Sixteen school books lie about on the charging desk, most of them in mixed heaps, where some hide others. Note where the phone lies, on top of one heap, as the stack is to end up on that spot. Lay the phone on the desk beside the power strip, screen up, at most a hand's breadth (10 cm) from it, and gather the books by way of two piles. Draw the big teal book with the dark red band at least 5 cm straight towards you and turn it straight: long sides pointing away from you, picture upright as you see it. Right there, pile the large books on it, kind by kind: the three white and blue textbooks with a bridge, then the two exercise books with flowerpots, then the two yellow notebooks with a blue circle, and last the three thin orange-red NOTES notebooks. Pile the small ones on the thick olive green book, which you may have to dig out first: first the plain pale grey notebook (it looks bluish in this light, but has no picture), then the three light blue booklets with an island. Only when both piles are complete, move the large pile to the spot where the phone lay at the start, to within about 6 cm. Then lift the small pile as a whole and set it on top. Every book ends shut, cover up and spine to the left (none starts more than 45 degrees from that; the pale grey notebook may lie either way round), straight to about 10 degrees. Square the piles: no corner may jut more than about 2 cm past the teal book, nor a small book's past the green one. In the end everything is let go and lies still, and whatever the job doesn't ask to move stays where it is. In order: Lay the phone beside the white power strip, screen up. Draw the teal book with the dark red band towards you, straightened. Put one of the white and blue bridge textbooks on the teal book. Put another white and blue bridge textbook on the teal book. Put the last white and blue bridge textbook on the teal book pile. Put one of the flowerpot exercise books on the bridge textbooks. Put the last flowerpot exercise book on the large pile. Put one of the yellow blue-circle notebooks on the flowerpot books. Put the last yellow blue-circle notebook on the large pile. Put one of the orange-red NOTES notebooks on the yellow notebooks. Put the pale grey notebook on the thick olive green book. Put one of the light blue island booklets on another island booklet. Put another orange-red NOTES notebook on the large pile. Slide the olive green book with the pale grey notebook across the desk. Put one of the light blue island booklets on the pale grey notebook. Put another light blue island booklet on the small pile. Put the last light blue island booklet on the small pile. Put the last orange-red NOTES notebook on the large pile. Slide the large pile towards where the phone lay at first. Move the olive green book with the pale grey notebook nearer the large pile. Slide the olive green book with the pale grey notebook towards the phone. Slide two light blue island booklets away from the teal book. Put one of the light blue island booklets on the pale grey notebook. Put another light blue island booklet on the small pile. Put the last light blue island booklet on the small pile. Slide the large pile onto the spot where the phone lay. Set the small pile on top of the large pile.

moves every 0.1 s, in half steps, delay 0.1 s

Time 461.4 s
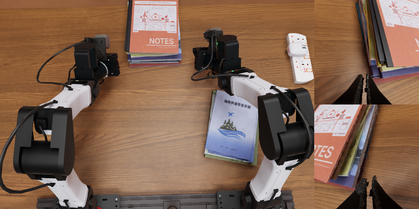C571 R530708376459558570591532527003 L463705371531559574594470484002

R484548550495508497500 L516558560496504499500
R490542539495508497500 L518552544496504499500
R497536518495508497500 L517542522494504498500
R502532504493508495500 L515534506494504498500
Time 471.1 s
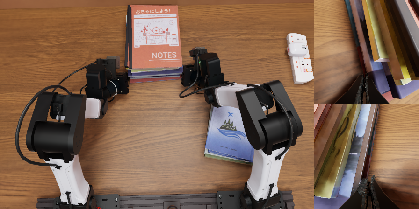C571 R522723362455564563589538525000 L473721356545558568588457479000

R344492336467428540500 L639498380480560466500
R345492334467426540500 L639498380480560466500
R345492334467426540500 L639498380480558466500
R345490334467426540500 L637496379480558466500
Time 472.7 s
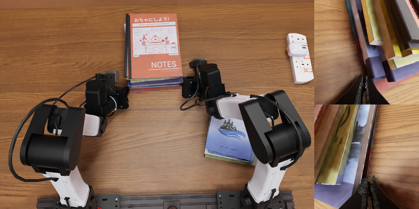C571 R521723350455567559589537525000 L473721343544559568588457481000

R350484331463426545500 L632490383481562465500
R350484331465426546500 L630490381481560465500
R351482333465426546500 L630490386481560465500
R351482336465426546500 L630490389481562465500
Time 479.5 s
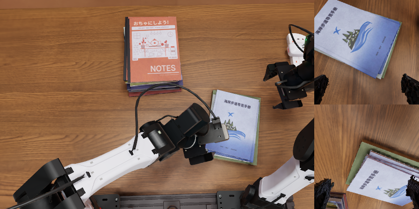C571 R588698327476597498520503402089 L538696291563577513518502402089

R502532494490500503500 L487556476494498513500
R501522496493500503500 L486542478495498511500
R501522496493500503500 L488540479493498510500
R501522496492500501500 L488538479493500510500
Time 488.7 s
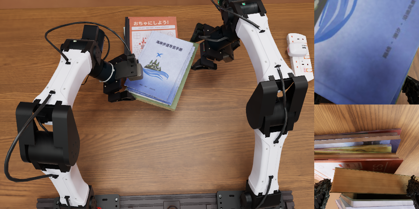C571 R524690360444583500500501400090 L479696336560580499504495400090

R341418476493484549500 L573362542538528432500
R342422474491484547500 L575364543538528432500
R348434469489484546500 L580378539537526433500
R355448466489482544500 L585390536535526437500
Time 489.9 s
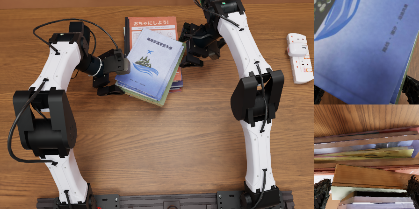C571 R518699365447585498500497400090 L471700341561579499502497400090

R458492483499494504500 L535478513512510484500
R479496492502496494500 L519486511510508493500
R500498500504498491500 L501490508508506499500
R520500509506500485500 L484494506508504503500
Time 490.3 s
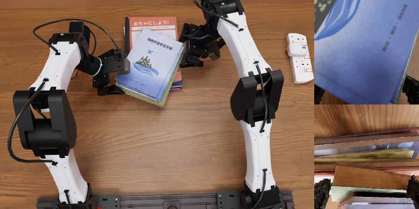C571 R518700365449586498500498400090 L471700341561579499502497400090

R534492514505500486500 L470488501508504503500
R544484521505500489500 L460480494506504502500
R544466524514500490500 L460458494507502500500
R543450526522500486500 L462434495508502499500
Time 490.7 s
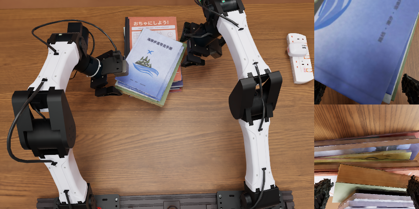C571 R520698366452588498501499400090 L467701339559581496500495400090

R536414518531502478500 L477396505514502498500
R524374515539504469500 L486364517520502497500
R520378514537504475500 L492384521524502497500
R511398512530504485500 L493418520524502497500
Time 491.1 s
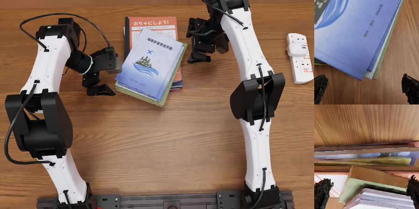C571 R523690368462592509502510401090 L465689338559581496500495400090

R513434506519504491500 L494450513515500496500
R517460504512506494500 L494462508512500496500
R514464505511504495500 L495462511512500496500
R513464499508504496500 L495462511512500496500
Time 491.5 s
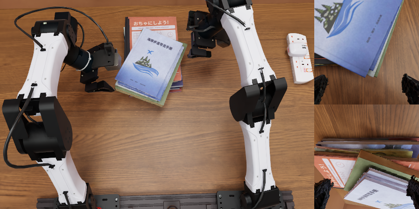C571 R524688369464593511501513401090 L465687339559581497499496400090

R510462503510504497500 L496466509512500496500
R507466505508502499500 L499474504510500497500
R503476502507502500500 L503482502505500496500
R500490503 L503490502
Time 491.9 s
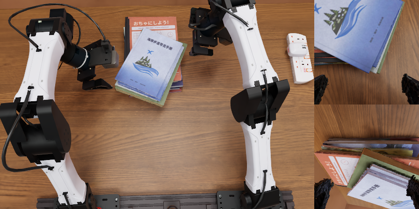C571 R525682369465592516500517401090 L464684340559581500499501400090

R501506498
R501514498
R500516500
R498514499
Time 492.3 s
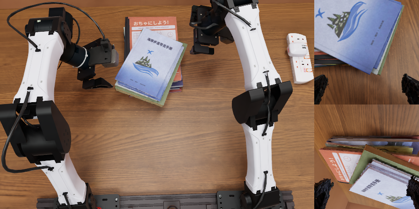C571 R525681369465592517500518402090 L464683340560580501499501400090

R498512499
R500512500
R499506502
hold
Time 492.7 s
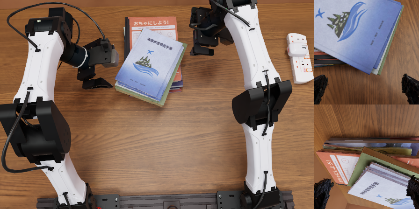C571 R525683368466593516500516401090 L464683340560580501499501400090

hold
R497500500503492500500 L500502500494494501500
R496498499506484499500 L499502502489486502500
R495496497510474497500 L498502503482478502500
R493494495512466496500 L498504503478472504500
R491492491516458494500 L497508505472464505500
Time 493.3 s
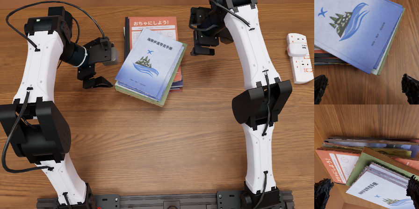C571 R525683368466593516508519402090 L464682340560580501506497400090

R489490488518454495500 L497512505468460507500
R488484482522448496500 L497512505464456506500
R485472480527442497500 L497514505460452508500
R481464475530436496500 L497518505457446509500
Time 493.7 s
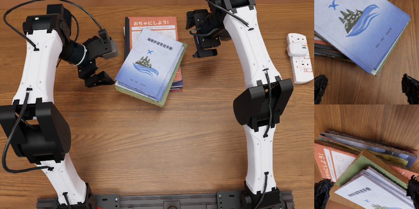C571 R525685367465593515529526408090 L464680341559581502526484405090

R480466473531432495500 L497524505454442509500
R478470469533426494500 L497526505449436510500
R479474468533422494500 L497524508449432510500
R479474463537416492500 L497526508446428511500
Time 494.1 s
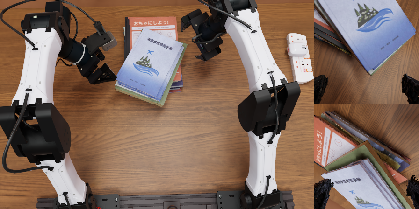C571 R524683363463592517560537429090 L462679343556583504556466424090

R479474463540412492500 L498528506443424511500
R478476458543408491500 L500528507440418512500
R480476456546404491500 L501528508438412512500
R481480450547400489500 L501528508438406512500
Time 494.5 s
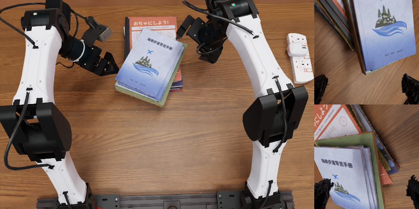C571 R523682359461590518582543463090 L462679344552585504577454456090

R481480447550396489500 L499528509438402512500
R480484445550396489500 L499528509439402513500
R482486446551396490500 L499528509439402513500
R485488445550400489500 L500528507444406514500
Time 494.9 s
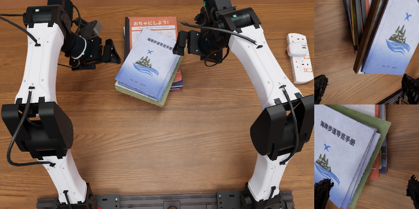C571 R522682351458589519590538521090 L461679346548588504587452515090

R485492445549404490500 L500528507446408514500
R485494448546410491500 L498526506452412513500
R485494448545414492500 L497528508455414512500
R486496451542418493500 L498528506456420513500
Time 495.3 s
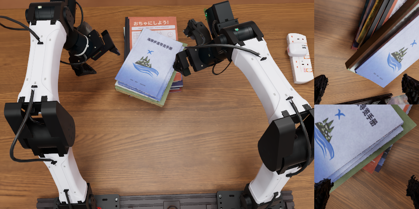C571 R522683345455587520574524563090 L460679348544590505572462558090

R487496452539424493500 L500528507459424513500
R486502454538430495500 L503532510462430512500
R487506456535434495500 L502538511462434512500
R482526463530444496500 L511556522464446513500
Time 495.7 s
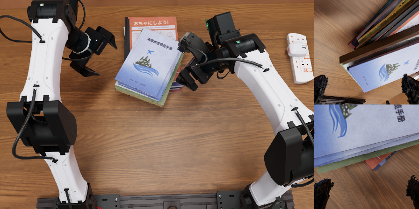C571 R522685341453586520554509584090 L460679349541591505551472581090

R479542471524454497500 L519574533464456513500
R479554478513468499500 L525586535466472513500
R481556482504480501500 L526590533471482514500
R481550489500488503500 L523584526475490514500
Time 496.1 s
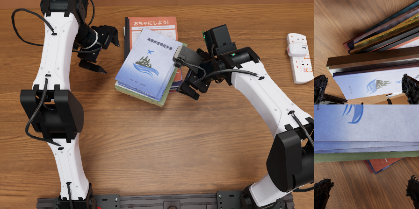C571 R520693340451584523539498592090 L464688356538592497537488592090

R479556488496490502500 L522578518478494514500
R480556486494492501500 L517570507482496512500
R483554486492494501500 L513566499488498511500
R486544485492494501500 L508554496490498510500
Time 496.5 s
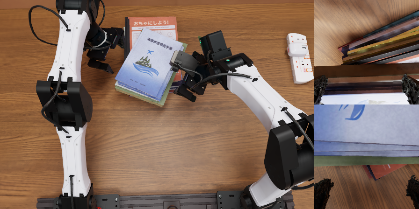C571 R518698340450584523538497593090 L466695358537593492536493593090

R488536486493496500500 L507552490490500510500
R489528485493496500500 L505540489490500510500
R490524486494496501500 L504534491490500510500
R494522488494496501500 L504528491493500510500
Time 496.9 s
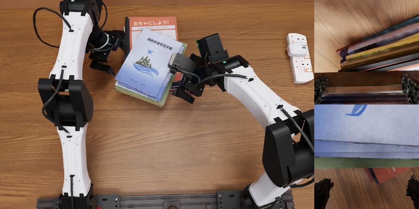C571 R517700340450584523537497593090 L467697358537592491536494593090

R495522487492498501500 L503528492493500510500
R495520487492498501500 L504528491493500510500
R495522487492496501500 L503528492493500510500
R495518487493498500500 L503524492494500508500
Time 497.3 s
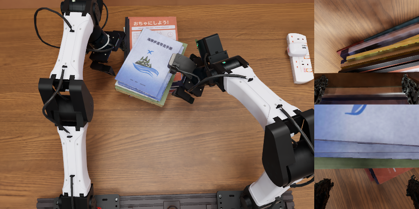C571 R517701339450584522537498593090 L467699357535593490536496593090

R494510491 L499518494495500507500
R495502494 L497514498
L497508500
L500508500
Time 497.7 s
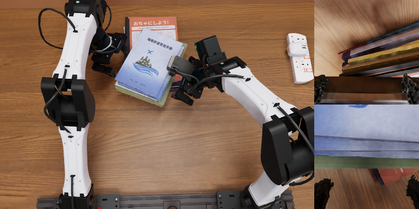C571 R517702338450584520536499593090 L467700356533594489536498593090

L500506500
hold
hold
hold
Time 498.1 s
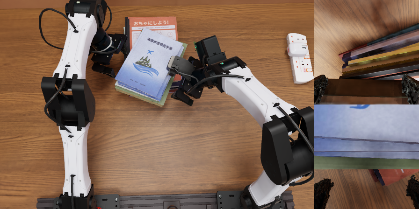C571 R516702338450584520536500593090 L467701356532594488536499593090

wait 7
R492500504502498501500 L511498498
R483498507 L521498495502502497500
R477494508502498504500 L531496490499502494500
R472486512503496507500 L537492482497502490500
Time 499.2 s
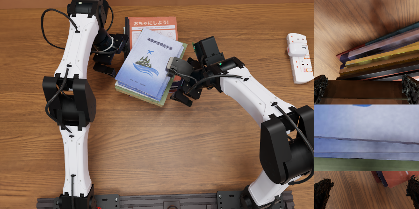C571 R515704337450585518535501594090 L469702357532594488537499593090

R464470513505494513500 L547482482495500482500
R452462513506490519500 L558476477493500475500
R440448509509486526500 L581464472491502464500
R434432514512484531500 L604454468490502451500
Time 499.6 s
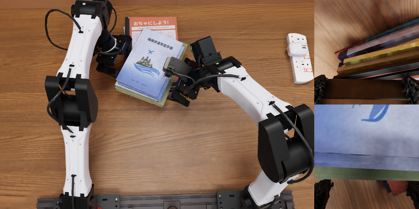C571 R513703337448584517535503594090 L470702356534593488537499593090

R420412512517478539500 L624438463490504441500
R406392512519474545500 L642424458488506433500
R408386516521474547500 L641422460490506434500
R408380519524474546500 L638418460492506435500
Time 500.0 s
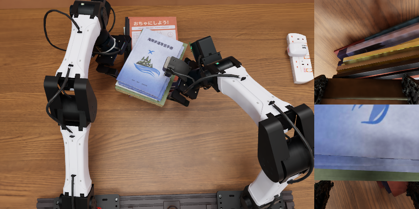C571 R513703337448584517535503594090 L471702356537592488536498593090

R409378524527474546500 L637416462492506438500
R410376530528474544500 L637414462494504439500
R411374533528470544500 L636408464495502441500
R410374537527468546500 L636402464495500441500
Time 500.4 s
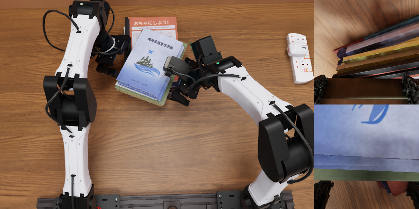C571 R513703338448584516534503594090 L471702356538592488535498594090

R409374539527464548500 L637400465495498441500
R409376539527462548500 L639398466497496439500
R406376539526458550500 L639398466497494439500
R405376538526456550500 L639398466495494438500
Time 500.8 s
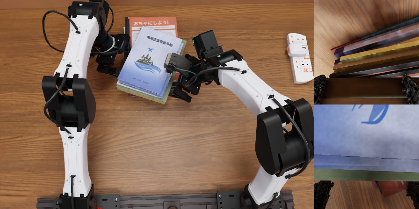C571 R514702341447584513529504596090 L471702357539592492530496595090

R402376538526454553500 L639396466494492439500
R400376534525452554500 L639396466492492438500
R397376535524450556500 L639396466492490438500
R394378533523450558500 L641394467495490438500
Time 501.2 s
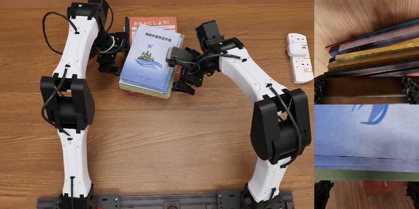C571 R516702348446584506519505598090 L471701359540592496520495598090

R389378529523450561500 L639394466495490438500
R387378525522450562500 L642392466494490439500
R383380523522450562500 L642392466494492439500
R382380522521452564500 L644390467495494438500
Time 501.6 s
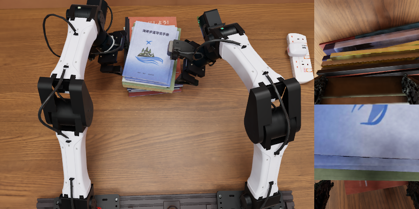C571 R517702353444583501510505599090 L471701360540592500510495599090

R379380515519454563500 L645390465495494438500
R377382511518454564500 L645390465497496439500
R375382507517458563500 L645390465497498439500
R373384503515460565500 L645388465498500440500
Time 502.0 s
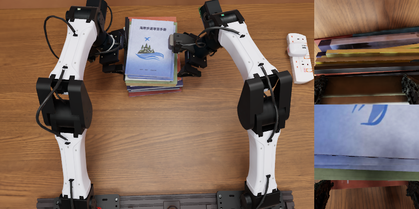C571 R517702359443582496499505600090 L471701361541591504500496600090

R371384495514462564500 L645388465498504440500
R371384492513464565500 L646388463500506441500
R370386487513468565500 L647390465503508441500
R371386482511472564500 L646390463503512441500
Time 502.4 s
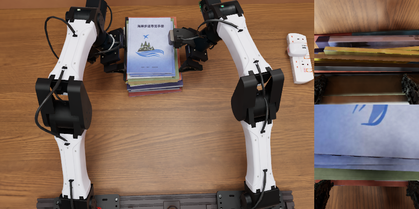C571 R517702363443582493492504600090 L471701362541591506493497600090

R369386474509474563500 L647388462504514442500
R370386469508476562500 L646388463504516442500
R377406467504478557500 L640412462499516446500
R382424466500480552500 L634434463496516451500
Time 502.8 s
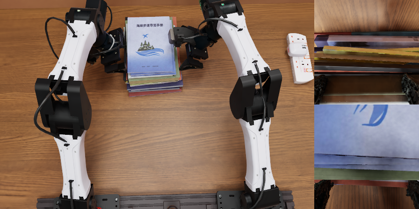C571 R517701364443582493490502600090 L471701362541591506491497600090

R406448473500484539500 L610452465495512462500
R429470479499486526500 L585470470493508475500
R452480488502490514500 L558480473494504488500
R475490497505494503500 L531488478494500498500
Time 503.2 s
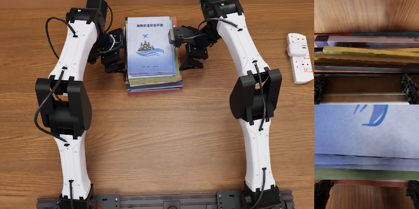C571 R518702364443582493490502600090 L471701362539592506491497600090

R498492503507496497500 L508488479495498504500
R519494508507498493500 L485488482497496508500
R529488508507498493500 L475482480498498506500
R539482510508498496500 L466474479
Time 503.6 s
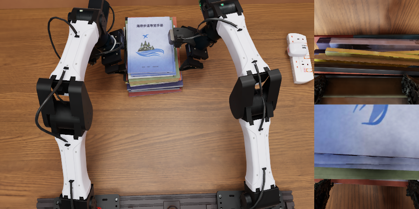C571 R518702363445583492490503599090 L471702360536593504491499600090

R543462501510496497500 L462456471
R547442499511498498500 L461436465
R542418486513498499500 L463412455506498502500
R534392473517498500500 L471398448506500502500
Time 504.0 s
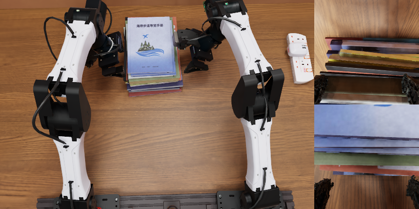C571 R523700359446583488489507599090 L468695355536593502490502600090

R525374461519498501500 L482398438506500502500
R522374455519498501500 L488402438507500500500
R518410471514500500500 L489432453506500502500
R514446488512500501500 L490460473
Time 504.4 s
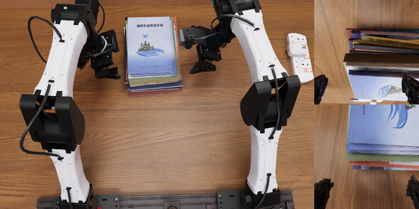C571 R525686353446584492489503599090 L467683348536593504490499600090

R513472499507500500500 L490484483
R513478499507500500500 L490492483
R512476504510500500500 L490492483
R512476504510500500500 L492490484
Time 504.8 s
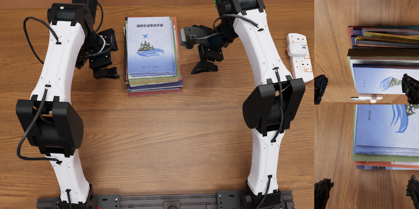C571 R525686352446584491489504599090 L467683347536593504490499600090

R510474503510500500500 L491486489
R508476503507500500500 L492486494
R506486502 L494490498
R502496504 L494498498
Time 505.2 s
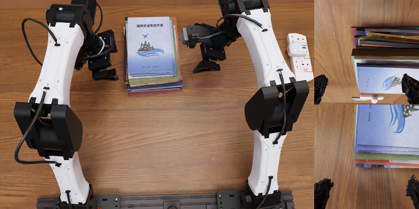C571 R526682353446584493489500599090 L466681346535593505491498600090

R501498506 L496502499
R499498504
R499498504
hold
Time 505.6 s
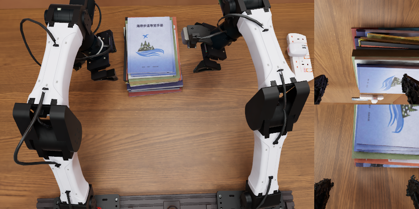C571 R526682353446584494489499599090 L466681346535594505490499600090

hold
hold
R500504500
R500506500
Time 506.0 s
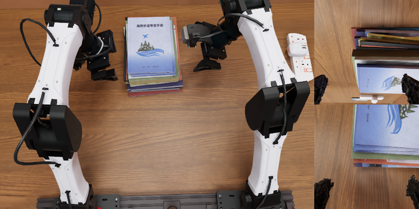C571 R526681353446584495489499599090 L466681346535594505490499600090

R500506500
R500506500
R500506500
R511496481 L491490481
R521486463 L482480463
R539468434 L467464435
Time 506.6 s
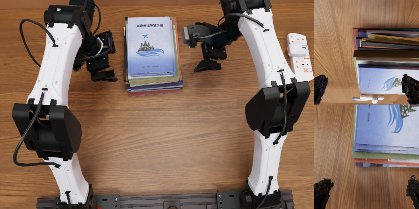C571 R529683349446584491489504599090 L464680342535594503490500599090

R548442419 L461450421
R550430415510498503500 L460448418
R546434417509496501500 L462452422
R537456431506496502500 L471468440
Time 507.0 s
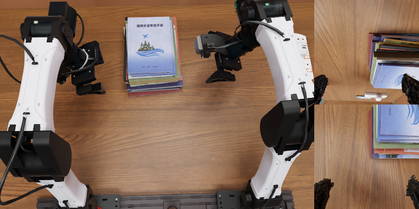C571 R537673338446584494490500600090 L457671329534594505489499599090

R528472444 L479478453
R514486463 L492492477
R505492476 L499500492
R499496484 L503502500
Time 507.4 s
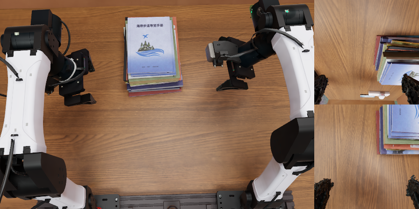C571 R540670333446584495489499599090 L454668323534594506490498599090

R498498486 L503504500
R498496486 L503504500
R498496486 L504504501
R498494489 L504502501
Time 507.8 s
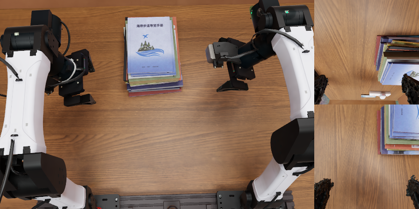C571 R540670332446584495489499599090 L454668323534594505490498600090

R497496493 L503502502
R498498496 L503502502
hold
hold
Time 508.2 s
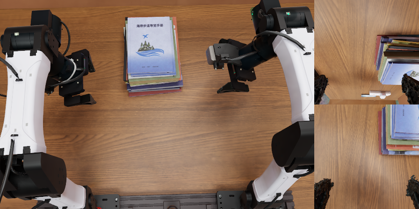C571 R540670331446584495489499599090 L454668323535594505490498600090

hold
hold
hold
hold
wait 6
